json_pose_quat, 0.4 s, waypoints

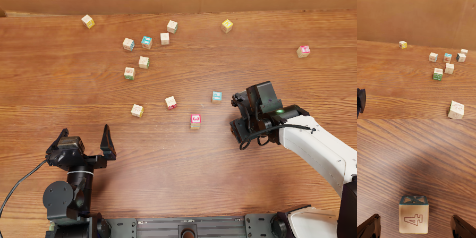R 288 -172 51, 26 10 -96, 38 -92 1, 63. L 245 260 186, 99 3 -11, 3 -100 8, 96. Camera 66 34 790, 32 -1 -95, -3 -100 0
{"right": {"position": [0.288, -0.172, 0.051], "rotation": [0.024, -0.971, -0.193, -0.138], "gripper": 0.063}, "left": {"position": [0.245, 0.260, 0.186], "rotation": [0.018, 0.743, 0.039, 0.668], "gripper": 0.096}}

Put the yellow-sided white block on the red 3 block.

{"right": {"position": [0.286, -0.172, 0.022], "rotation": [0.023, -0.975, -0.189, -0.117], "gripper": 0.064}}
